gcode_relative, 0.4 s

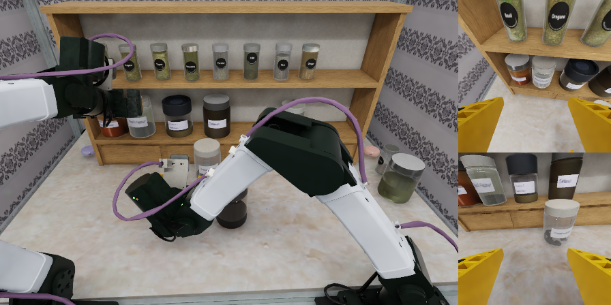R 305 117 82, 98 -2 -19, -3 -100 -6, 93. L 379 270 261, 88 10 -47, 11 -99 -1, 92. Camera -229 12 530, 82 -3 -57, -4 -100 0

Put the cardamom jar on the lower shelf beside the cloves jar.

T1 G91 G1 X0.2 Y-1.2 Z-2.0 A-0.2 B0.2 C0.0 S93.0
T2 G91 G1 X0.0 Y0.0 Z0.0 A0.0 B0.0 C0.0 S93.0
